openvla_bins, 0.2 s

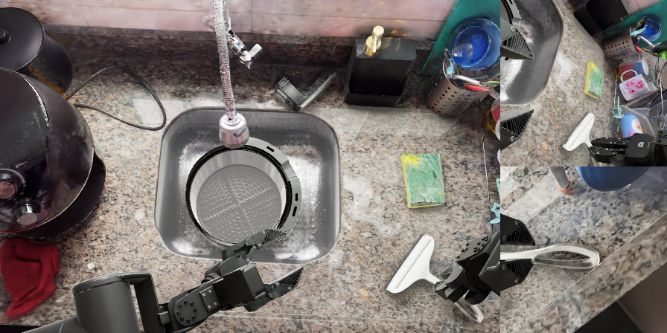R 364 224 949, 0 31 95, -66 72 -23, 16. L 67 151 873, 74 -26 62, 42 90 -12, 62. Camera 999, 0 -31 -95

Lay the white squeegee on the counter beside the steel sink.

114 122 110 126 136 153 0 128 128 128 128 128 128 147
